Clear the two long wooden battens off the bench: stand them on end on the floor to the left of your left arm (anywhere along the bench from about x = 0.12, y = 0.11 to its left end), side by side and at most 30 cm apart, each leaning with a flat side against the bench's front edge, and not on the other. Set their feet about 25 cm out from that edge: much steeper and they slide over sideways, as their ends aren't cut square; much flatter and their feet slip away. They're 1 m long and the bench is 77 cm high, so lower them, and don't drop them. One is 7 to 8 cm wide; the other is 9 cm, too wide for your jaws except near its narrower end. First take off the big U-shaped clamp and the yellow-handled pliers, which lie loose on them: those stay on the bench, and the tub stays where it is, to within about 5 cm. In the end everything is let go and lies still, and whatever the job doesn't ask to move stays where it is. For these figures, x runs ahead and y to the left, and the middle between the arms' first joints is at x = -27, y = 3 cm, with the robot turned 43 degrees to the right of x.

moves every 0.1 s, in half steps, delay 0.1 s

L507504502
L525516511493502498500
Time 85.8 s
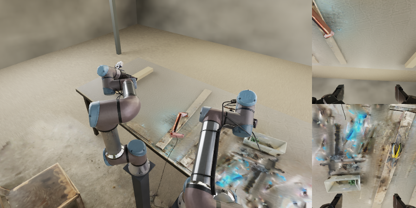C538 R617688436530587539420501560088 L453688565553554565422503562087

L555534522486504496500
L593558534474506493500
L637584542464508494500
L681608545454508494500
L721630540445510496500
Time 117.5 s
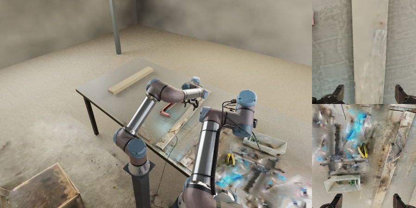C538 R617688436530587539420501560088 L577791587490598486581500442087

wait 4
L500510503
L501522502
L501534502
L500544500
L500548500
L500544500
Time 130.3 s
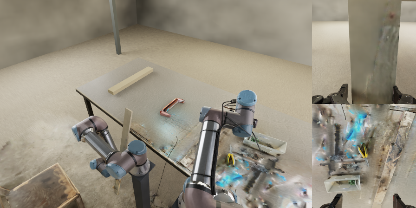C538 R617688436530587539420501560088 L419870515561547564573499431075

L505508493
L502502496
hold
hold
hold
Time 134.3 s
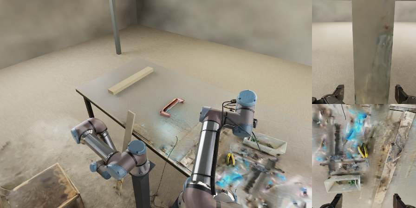C538 R617688436530587539420501560088 L418871513561546565573500432087

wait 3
L497496503501502502500
L490484513501502504500
L481464527502504509500
L467440545505508512500
L457412564507510518500
L449382582509512524500
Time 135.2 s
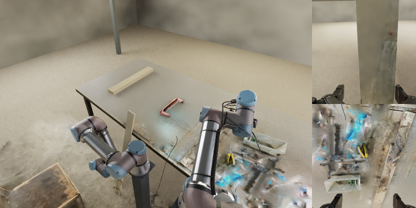C538 R617688436530587539420501560088 L416867516560547564572503431087

L444352596512514527500
L443324607514516533500
L448296613517518536500
L458272615518520540500
L472318588516516531500
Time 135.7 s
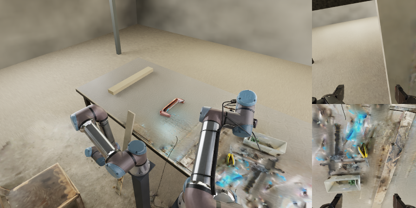C538 R617688436530587539420501560088 L406841532557552563564519426087

L484302584517516533500
L496286579518518534500
L507254577522518539500
L510300559517516533500
L522286552518516534500
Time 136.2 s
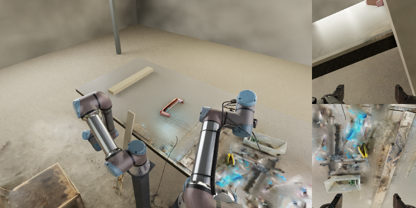C538 R617688436530587539420501560088 L404809545553556564552537423087

L536276540522516536500
L550254532525518539500
L544302521520514530500
L555296509521514532500
L564296496523514533500
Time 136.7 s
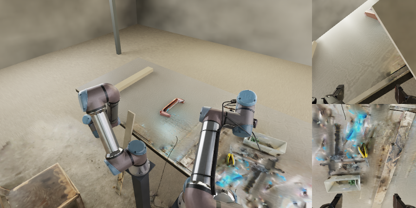C538 R617688436530587539420501560088 L409779550548558566539553425087

L575288484527514535500
L585284471528514537500
L588294458528514537500
L588310450528514534500
L583332444526512531500
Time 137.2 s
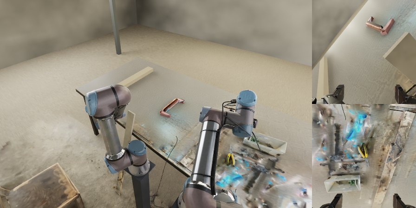C538 R617688436530587539420501560088 L421745547542557571521569431087

L576356442525510526500
L568380444522508523500
L557402447519508520500
L547426456516506516500
L533448467510504512500
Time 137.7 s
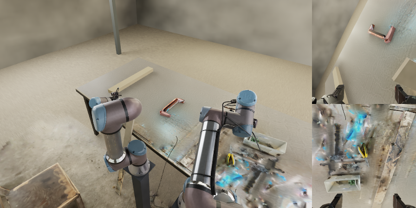C538 R617688436530587539420501560088 L431725538538554575509579439087

L522468479506504508500
L512484490
L506492495
L503498497
hold
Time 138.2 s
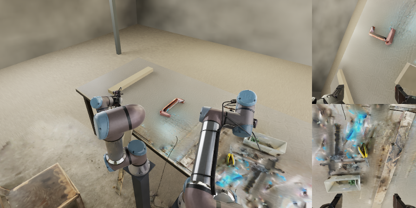C538 R617688436530587539420501560088 L434721536537553576505581442087

L507504502
L516510507498504501500
L535518517495510504500
L559528527492518506500
L585542536488526507500
